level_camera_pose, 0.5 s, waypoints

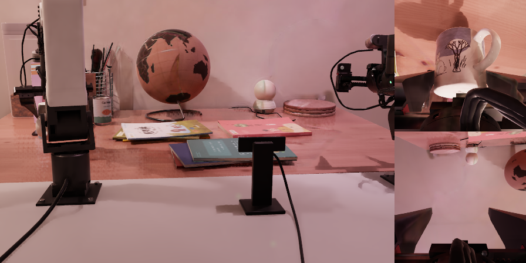R 367 115 979, -10 9 99, -99 -5 -9, 88. L -340 201 1009, -24 81 53, -92 -2 -38, 74. Camera 296, 0 24 97, 100 0 0
R592529495490509599401495491088 L415550502476581553408498462074

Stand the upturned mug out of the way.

L399549494466579551417500444055
